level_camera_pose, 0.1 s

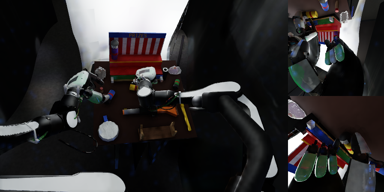R 107 771 549, -38 91 15, -4 14 -99, 41, tips 45 105 70, 47 39 74, 21 76 6, 35 73 -11, 48 72 -25. L -78 642 434, 89 28 37, -39 2 92, 51, tips 30 -108 74, 31 -31 78, 20 -73 13, 36 -71 1, 49 -73 -16. Camera 800, 11 83 55, 99 -13 0
R527693387462591515496514401041t500500500i500500500m500500500r500500500l500500500 L481660359589528537461502592051t500500500i500500500m500500500r500500500l500500500

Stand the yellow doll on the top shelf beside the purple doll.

R527695387462591514496514401048 L481660359589528536462502592057t500501500i500499500
